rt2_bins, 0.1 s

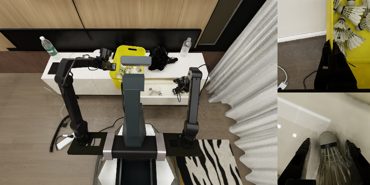R 401 -350 -97, 46 18 -87, 37 -93 0, 54. L 431 183 180, 56 -13 -82, -15 -99 5, 3. Camera -198 -29 950, 48 1 -88, 2 -100 0

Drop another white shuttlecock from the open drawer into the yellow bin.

0 128 128 128 128 128 128 128 128 128 128 128 128 128 255
